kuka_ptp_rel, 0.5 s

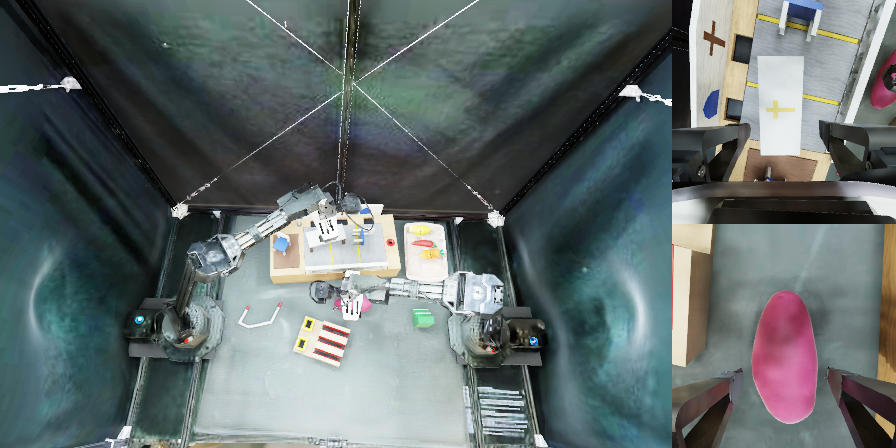R joints -12 21 5 1 65 -8, 84 -52 55, 0 -2 -100, 100 -6 0, 64. L joints 34 29 -36 -3 91 15, 278 48 196, 1 -10 -99, -95 -31 2, 64. Camera -198 29 1249, 43 -2 -90, 2 -100 3

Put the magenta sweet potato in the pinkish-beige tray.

R: PTP_REL {A1 -0.02, A2 1.61, A3 1.17, A4 0.00, A5 -2.84, A6 -0.04}
R: GRIP(64.2)
L: PTP_REL {A1 0.08, A2 0.02, A3 -0.10, A4 -0.01, A5 0.09, A6 0.08}
L: GRIP(65.0)
